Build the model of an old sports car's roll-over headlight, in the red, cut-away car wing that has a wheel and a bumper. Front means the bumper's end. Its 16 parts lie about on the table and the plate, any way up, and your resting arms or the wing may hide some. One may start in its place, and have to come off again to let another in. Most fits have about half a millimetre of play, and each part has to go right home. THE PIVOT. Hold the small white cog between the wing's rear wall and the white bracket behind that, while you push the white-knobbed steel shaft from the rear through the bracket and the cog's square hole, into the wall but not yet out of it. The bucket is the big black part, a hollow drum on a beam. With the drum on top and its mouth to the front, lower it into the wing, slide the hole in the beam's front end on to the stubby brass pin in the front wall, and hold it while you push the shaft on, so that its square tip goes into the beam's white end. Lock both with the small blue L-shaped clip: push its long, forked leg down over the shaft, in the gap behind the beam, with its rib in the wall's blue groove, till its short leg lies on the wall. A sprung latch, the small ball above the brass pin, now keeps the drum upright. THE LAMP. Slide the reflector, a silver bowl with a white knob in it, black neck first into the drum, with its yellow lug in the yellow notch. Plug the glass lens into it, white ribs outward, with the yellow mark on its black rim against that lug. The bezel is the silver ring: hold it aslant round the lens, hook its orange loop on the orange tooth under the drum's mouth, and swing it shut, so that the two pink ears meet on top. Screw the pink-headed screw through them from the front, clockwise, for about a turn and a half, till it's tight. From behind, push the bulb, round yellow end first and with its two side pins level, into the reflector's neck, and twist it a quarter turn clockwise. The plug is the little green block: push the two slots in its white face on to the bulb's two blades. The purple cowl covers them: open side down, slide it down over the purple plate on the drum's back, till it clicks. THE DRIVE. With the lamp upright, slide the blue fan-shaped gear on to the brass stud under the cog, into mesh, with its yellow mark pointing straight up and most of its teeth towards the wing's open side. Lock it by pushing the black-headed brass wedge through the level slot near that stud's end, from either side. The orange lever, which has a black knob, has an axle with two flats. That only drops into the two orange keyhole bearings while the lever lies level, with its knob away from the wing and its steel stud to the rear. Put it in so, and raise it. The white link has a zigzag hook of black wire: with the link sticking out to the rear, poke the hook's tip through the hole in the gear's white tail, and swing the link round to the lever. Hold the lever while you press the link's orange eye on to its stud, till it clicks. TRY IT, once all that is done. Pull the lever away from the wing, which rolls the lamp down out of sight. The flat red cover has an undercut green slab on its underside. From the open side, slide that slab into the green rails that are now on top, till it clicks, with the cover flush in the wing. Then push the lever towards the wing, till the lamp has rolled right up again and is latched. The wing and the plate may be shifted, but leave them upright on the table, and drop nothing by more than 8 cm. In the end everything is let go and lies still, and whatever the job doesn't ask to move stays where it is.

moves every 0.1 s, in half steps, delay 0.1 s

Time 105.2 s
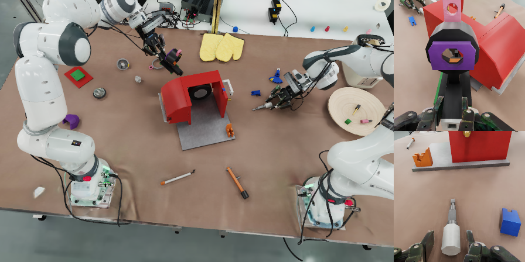C564 R608772426423559475472504596046e678640369 L470728467552573455442492419026e402633392

L515620553481504464490
L510616547481502466490
L506622542481502468490
L501620536483500469490
